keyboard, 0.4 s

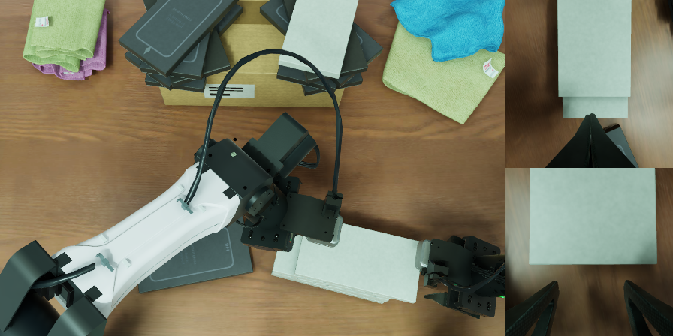R 283 837 127, -45 88 12, 24 -1 97, 59. L 58 778 189, 40 91 -9, -25 1 -97, 0. Camera 904, 0 94 35, 100 0 0

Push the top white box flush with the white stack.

R> a23 w3 k1 e1 j1
